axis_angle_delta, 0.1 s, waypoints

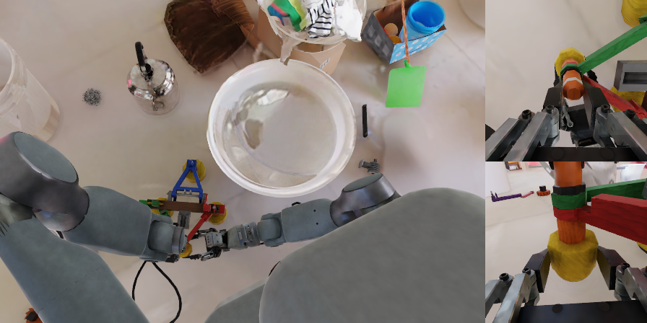R 262 203 54, 26 93 -27, 96 -27 0, 50. L 262 204 143, 0 0 -100, 86 -51 0, 21. Camera 110 68 1198, 28 -14 -95, -44 -90 0

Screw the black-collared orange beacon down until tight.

right position: 0.0 0.0 0.0; rotation: -0.08 0.81 -0.58 0.6; gripper: 0.8
left position: 0.0 0.1 0.0; rotation: 0.00 0.00 -1.00 12.0; gripper: 0.0
